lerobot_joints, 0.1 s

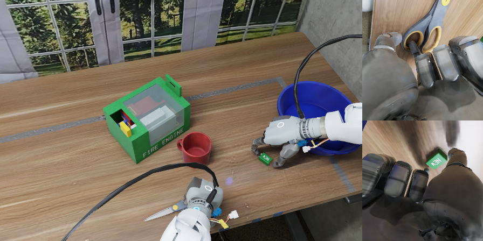R joints -55 -67 -13 -83 -40 48 13, 445 -330 19, 0 -1 -100, -87 -49 1, 52, tips -61 -132 235, -59 -196 237, -23 -143 136, -2 -144 133, 17 -151 126. L joints 36 31 80 -124 84 35 -54, 336 -94 12, 7 19 -98, 95 -30 1, 19, tips -74 149 217, -75 176 219, -45 148 126, -24 150 123, -4 157 116. Camera 39 67 852, 59 -17 -79, -28 -96 0
{"right_j1.pos": -55.5, "right_j2.pos": -66.6, "right_j3.pos": -13.4, "right_j4.pos": -83.5, "right_j5.pos": -40.2, "right_j6.pos": 48.4, "right_j7.pos": 13.5, "right_grip.pos": 56, "right_thumb_x.pos": -61.2, "right_thumb_y.pos": -131.9, "right_thumb_z.pos": 235.0, "right_index_x.pos": -59.4, "right_index_y.pos": -196.1, "right_index_z.pos": 236.5, "right_middle_x.pos": -23.1, "right_middle_y.pos": -142.5, "right_middle_z.pos": 136.2, "right_ring_x.pos": -2.1, "right_ring_y.pos": -144.0, "right_ring_z.pos": 133.0, "right_little_x.pos": 17.2, "right_little_y.pos": -150.7, "right_little_z.pos": 125.6, "left_j1.pos": 35.6, "left_j2.pos": 31.0, "left_j3.pos": 79.8, "left_j4.pos": -124.4, "left_j5.pos": 84.4, "left_j6.pos": 35.2, "left_j7.pos": -54.1, "left_grip.pos": 20, "left_thumb_x.pos": -74.5, "left_thumb_y.pos": 149.3, "left_thumb_z.pos": 216.8, "left_index_x.pos": -75.5, "left_index_y.pos": 176.1, "left_index_z.pos": 218.5, "left_middle_x.pos": -45.0, "left_middle_y.pos": 148.2, "left_middle_z.pos": 125.8, "left_ring_x.pos": -23.9, "left_ring_y.pos": 150.3, "left_ring_z.pos": 123.1, "left_little_x.pos": -4.4, "left_little_y.pos": 157.1, "left_little_z.pos": 115.9}

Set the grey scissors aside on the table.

{"right_j1.pos": -54.7, "right_j2.pos": -65.7, "right_j3.pos": -14.1, "right_j4.pos": -82.5, "right_j5.pos": -41.4, "right_j6.pos": 48.6, "right_j7.pos": 12.8, "right_grip.pos": 57, "right_thumb_x.pos": -61.0, "right_thumb_y.pos": -132.3, "right_thumb_z.pos": 235.0, "right_index_x.pos": -59.4, "right_index_y.pos": -196.2, "right_index_z.pos": 236.5, "right_middle_x.pos": -23.1, "right_middle_y.pos": -142.5, "right_middle_z.pos": 136.2, "right_ring_x.pos": -2.1, "right_ring_y.pos": -144.0, "right_ring_z.pos": 133.0, "right_little_x.pos": 17.2, "right_little_y.pos": -150.7, "right_little_z.pos": 125.6, "left_j1.pos": 36.1, "left_j2.pos": 31.4, "left_j3.pos": 79.7, "left_j4.pos": -123.6, "left_j5.pos": 83.9, "left_j6.pos": 35.3, "left_j7.pos": -52.8, "left_grip.pos": 20, "left_thumb_x.pos": -74.5, "left_thumb_y.pos": 149.3, "left_thumb_z.pos": 216.8, "left_index_x.pos": -75.5, "left_index_y.pos": 176.1, "left_index_z.pos": 218.5, "left_middle_x.pos": -45.0, "left_middle_y.pos": 148.2, "left_middle_z.pos": 125.8, "left_ring_x.pos": -23.9, "left_ring_y.pos": 150.3, "left_ring_z.pos": 123.1, "left_little_x.pos": -4.4, "left_little_y.pos": 157.1, "left_little_z.pos": 116.0}
